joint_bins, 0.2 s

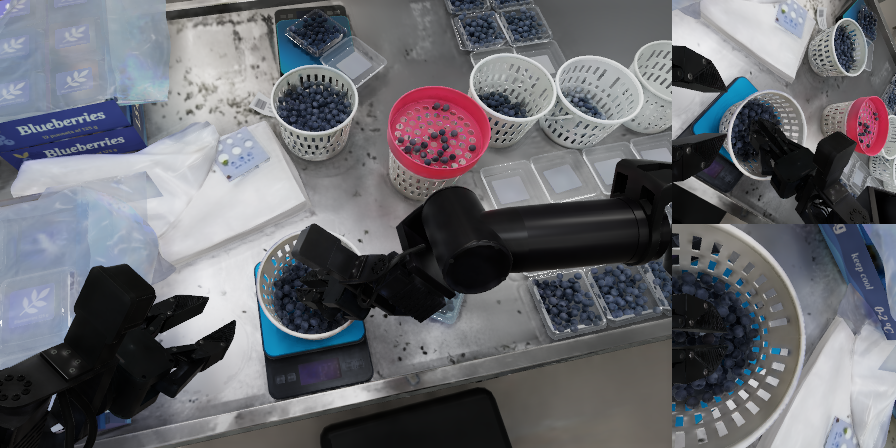R joints -54 -1 87 -83 -79 43 -38, 345 245 105, 32 47 -82, 82 -57 -1, 12. L joints -14 126 -67 -127 64 -19 -20, 281 370 271, 41 -49 -77, -77 -64 0, 43. Camera 135 249 826, 40 -10 -91, -21 -98 1

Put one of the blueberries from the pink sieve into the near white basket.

127 124 125 118 122 133 121 57 128 128 128 128 128 128 128 110
